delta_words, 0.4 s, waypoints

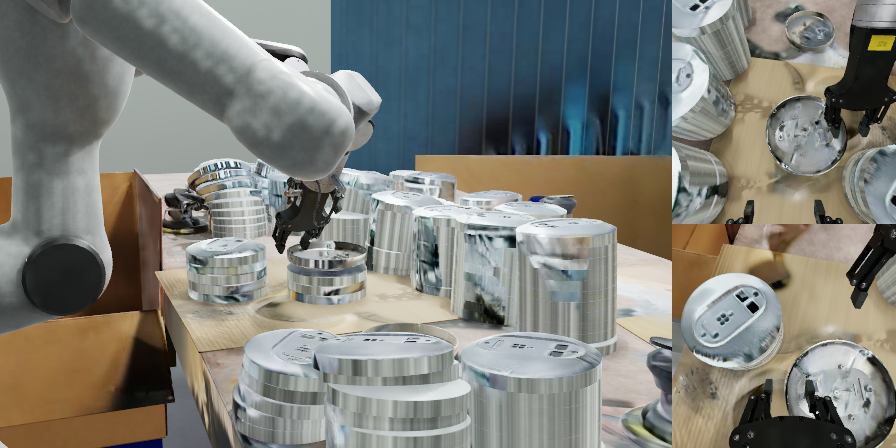R -69 284 1236, -31 82 49, 84 0 54, 38. L -31 253 1381, 24 87 -43, -87 -1 -49, 69. Camera 385, 0 20 98, 100 0 0

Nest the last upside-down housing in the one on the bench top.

R down 18 tipaway 0 close 9 L right 0 tipaway 0 open 1
